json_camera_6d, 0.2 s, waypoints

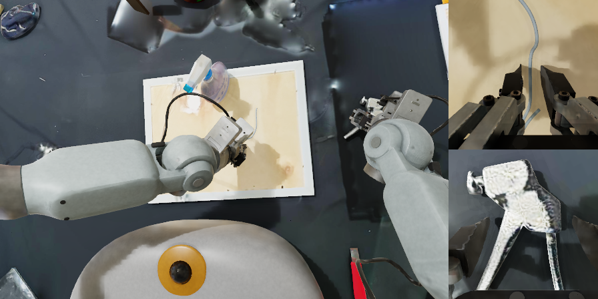R 377 -70 785, 33 -23 92, 87 44 -20, 77. L 46 -16 830, 36 -13 92, 71 69 -18, 17. Camera 848, -18 -8 -98
{"right": {"position": [0.377, -0.070, 0.785], "rotation": [0.360, -0.867, -0.346, 0.875, 0.442, -0.199], "gripper": 0.077}, "left": {"position": [0.046, -0.016, 0.830], "rotation": [0.610, -0.717, -0.338, 0.706, 0.685, -0.179], "gripper": 0.017}}

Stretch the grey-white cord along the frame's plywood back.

{"right": {"position": [0.377, -0.070, 0.786], "rotation": [0.359, -0.867, -0.345, 0.875, 0.441, -0.199], "gripper": 0.036}, "left": {"position": [0.046, -0.017, 0.830], "rotation": [0.608, -0.718, -0.339, 0.705, 0.685, -0.184], "gripper": 0.015}}
